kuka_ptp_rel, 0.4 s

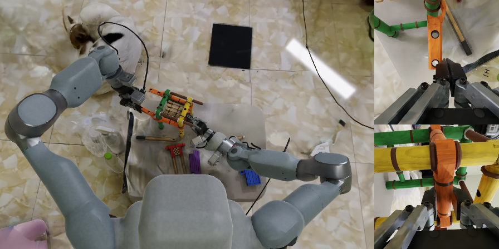R joints -9 40 -77 99 -27 -13 41, 483 6 125, 66 75 5, -2 -5 100, 20. L joints -47 -56 109 -72 -47 -14 70, 494 182 122, -24 -29 -93, -86 51 7, 2. Camera -4 -2 1285, 35 -1 -94, -1 -100 0

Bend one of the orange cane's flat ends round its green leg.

R: GRIP(8.4)
L: PTP_REL {A1 2.80, A2 -4.95, A3 -1.72, A4 6.52, A5 -2.21, A6 -0.18, A7 1.80}
L: GRIP(1.6)
